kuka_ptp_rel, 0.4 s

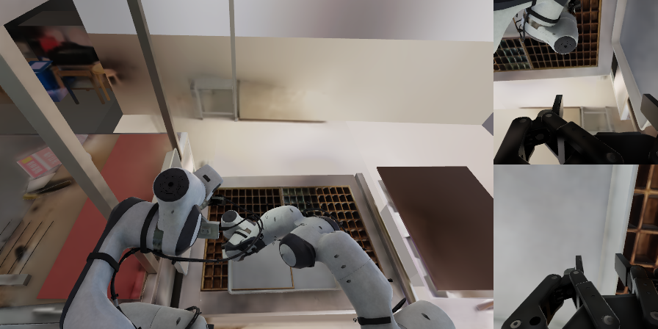R joints 34 77 13 -75 -26 146 46, 456 161 -234, -4 -5 -100, -20 98 -4, 42. L joints -6 -62 -7 -160 -2 127 -13, 350 237 390, 47 0 -88, -1 100 0, 88. Camera -98 80 1067, 68 3 -74, 4 -100 0

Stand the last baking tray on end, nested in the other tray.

R: PTP_REL {A1 2.01, A2 3.53, A3 -0.48, A4 4.75, A5 1.14, A6 0.74, A7 4.11}
L: GRIP(87.8)
